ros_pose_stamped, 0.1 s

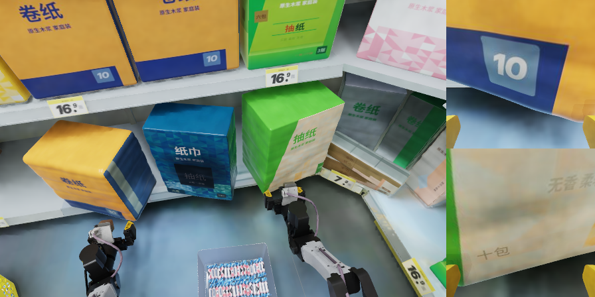R 531 -149 49, 95 21 -22, 21 -98 0, 94. L 356 470 41, 95 20 -23, 21 -98 1, 94. Camera 1 -20 936, 64 10 -76, 8 -99 -6
right_pose: {position: {x: 0.5308, y: -0.1494, z: 0.0492}, orientation: {x: -0.777, y: -0.082, z: -0.621, w: 0.068}}
right_gripper: {position: 0.0940}
left_pose: {position: {x: 0.3559, y: 0.4704, z: 0.0408}, orientation: {x: -0.781, y: -0.085, z: -0.616, w: 0.060}}
left_gripper: {position: 0.0940}

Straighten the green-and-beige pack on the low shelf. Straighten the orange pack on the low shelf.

right_pose: {position: {x: 0.5592, y: -0.1360, z: 0.0452}, orientation: {x: -0.780, y: -0.090, z: -0.615, w: 0.072}}
left_pose: {position: {x: 0.3910, y: 0.4716, z: 0.0487}, orientation: {x: -0.776, y: -0.093, z: -0.620, w: 0.069}}
